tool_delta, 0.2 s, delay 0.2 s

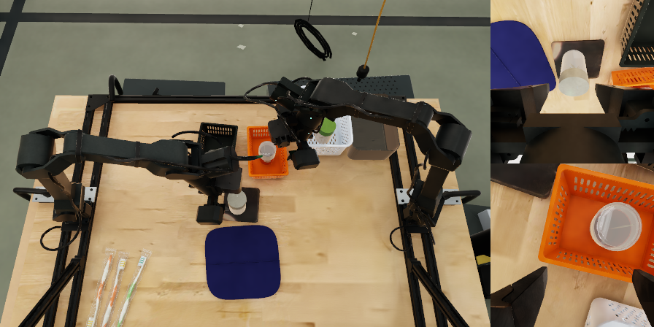R 106 897 427, -28 96 -7, -24 0 97, 62. L -51 921 300, 41 91 -5, 12 0 99, 65. Camera 1023, 0 92 39, 100 1 0

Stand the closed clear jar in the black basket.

R500500500500500500501 L504503553501499500501
